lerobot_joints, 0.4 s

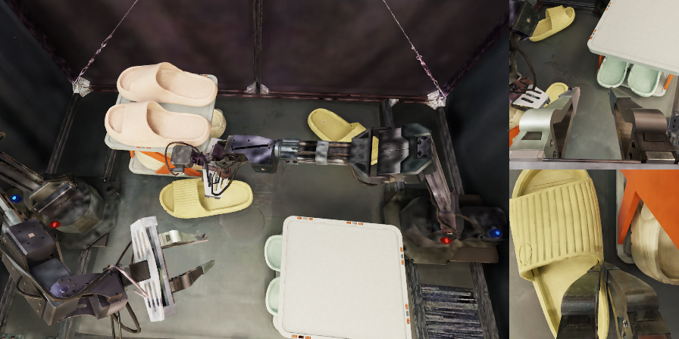R joints -10 36 -18 3 49 -11, 90 120 71, 3 40 -92, 100 0 3, 1. L joints -42 -4 6 49 76 114, -138 68 303, 37 -66 -65, -92 -36 -17, 34. Camera -218 -23 850, 40 2 -91, 4 -100 0
{"right_j1.pos": -9.5, "right_j2.pos": 35.5, "right_j3.pos": -18.4, "right_j4.pos": 3.0, "right_j5.pos": 48.7, "right_j6.pos": -11.2, "right_grip.pos": 2, "left_j1.pos": -42.1, "left_j2.pos": -3.5, "left_j3.pos": 5.6, "left_j4.pos": 49.1, "left_j5.pos": 75.6, "left_j6.pos": 114.5, "left_grip.pos": 54}

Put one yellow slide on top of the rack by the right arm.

{"right_j1.pos": -9.7, "right_j2.pos": 34.8, "right_j3.pos": -18.3, "right_j4.pos": 3.2, "right_j5.pos": 48.7, "right_j6.pos": -11.1, "right_grip.pos": 0, "left_j1.pos": -42.1, "left_j2.pos": -3.5, "left_j3.pos": 5.6, "left_j4.pos": 49.1, "left_j5.pos": 75.6, "left_j6.pos": 114.5, "left_grip.pos": 54}
